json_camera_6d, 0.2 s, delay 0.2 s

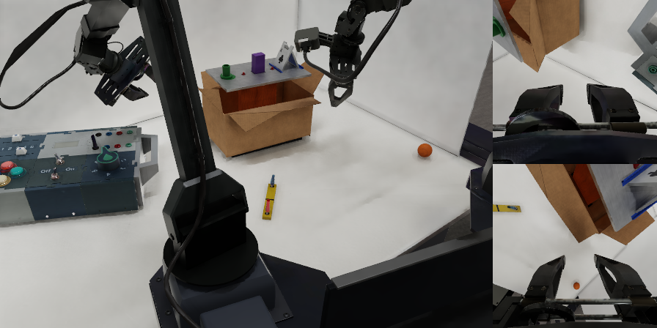R 201 -165 982, -9 65 75, 16 -74 66, 58. L -215 -171 964, 31 15 94, -67 73 10, 29. Camera 586, 0 -83 -56
{"right": {"position": [0.201, -0.165, 0.982], "rotation": [-0.983, -0.183, 0.034, 0.160, -0.737, 0.657], "gripper": 0.058}, "left": {"position": [-0.215, -0.171, 0.964], "rotation": [0.675, 0.663, -0.325, -0.671, 0.734, 0.104], "gripper": 0.029}}

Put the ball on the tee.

{"right": {"position": [0.255, -0.144, 0.996], "rotation": [-0.998, -0.051, 0.030, 0.058, -0.739, 0.671], "gripper": 0.059}, "left": {"position": [-0.215, -0.171, 0.964], "rotation": [0.676, 0.662, -0.324, -0.670, 0.735, 0.103], "gripper": 0.028}}
